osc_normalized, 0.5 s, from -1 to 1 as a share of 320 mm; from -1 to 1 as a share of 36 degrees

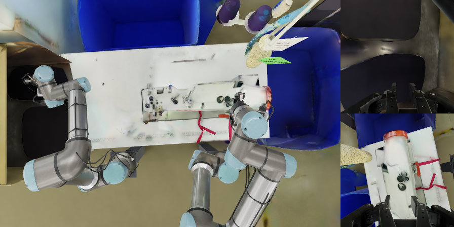R 344 -264 457, 25 -4 -97, -95 17 -26, 44. L 483 753 160, -3 58 -81, -5 81 58, 29. Camera 293 3 1459, 2 0 -100, 0 -100 0

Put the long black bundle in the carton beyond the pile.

[0.000, 0.000, 0.000, 0.000, 0.000, 0.000, -0.03, -0.040, -0.253, 0.225, -0.265, -0.035, 0.122, 0.36]
